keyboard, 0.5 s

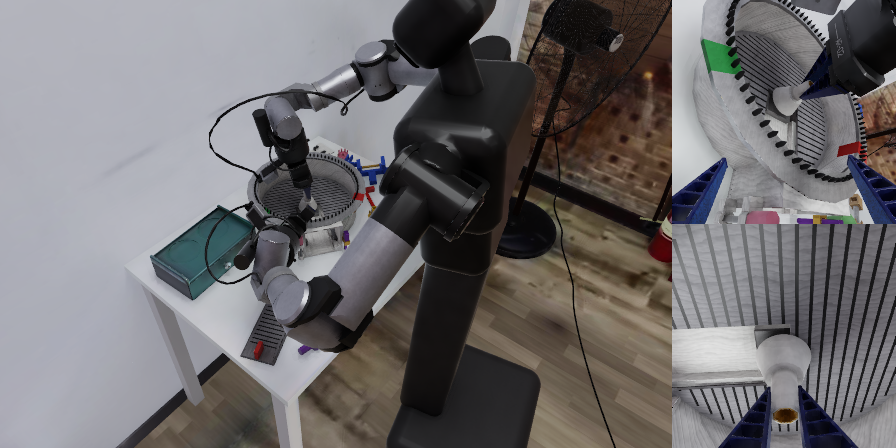R -78 965 1122, 12 99 5, -27 -1 96, 22. L -103 930 964, 8 41 91, 65 -71 26, 103. Camera 1044, 0 70 72, 100 -1 0

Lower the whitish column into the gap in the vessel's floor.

R> a2 w7 x22
